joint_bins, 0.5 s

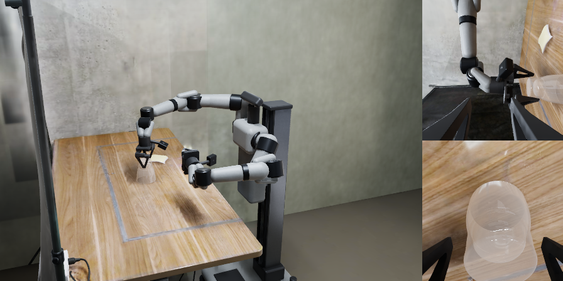R joints -90 26 -72 -60 2 -39 -85, 556 -85 95, -1 -1 -100, 43 90 -1, 89. L joints 56 125 78 -96 10 -78 16, 428 150 208, 0 -100 7, -1 -7 -100, 40. Torso joints 515. Base. Camera 887 1672 849, -33 -88 -34, -93 35 0

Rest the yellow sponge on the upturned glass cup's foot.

101 159 109 121 160 108 115 254 128 128 128 128 128 128 128 115 128 128 128 129
